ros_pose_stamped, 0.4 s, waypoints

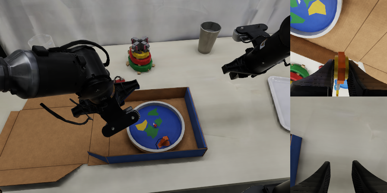R 319 -267 165, 41 5 -91, 13 -99 0, 28. L 250 108 149, 40 -2 -91, -33 93 -17, 16. Camera -49 37 548, 63 -4 -78, -9 -100 -2
right_pose: {position: {x: 0.3188, y: -0.2669, z: 0.1653}, orientation: {x: -0.976, y: -0.062, z: -0.211, w: 0.011}}
right_gripper: {position: 0.0278}
left_pose: {position: {x: 0.2498, y: 0.1079, z: 0.1490}, orientation: {x: -0.181, y: 0.962, z: -0.049, w: 0.201}}
left_gripper: {position: 0.0159}

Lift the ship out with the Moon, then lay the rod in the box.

right_gripper: {position: 0.0285}
left_pose: {position: {x: 0.2220, y: 0.1056, z: 0.1260}, orientation: {x: -0.023, y: 0.985, z: -0.012, w: 0.170}}
left_gripper: {position: 0.0131}
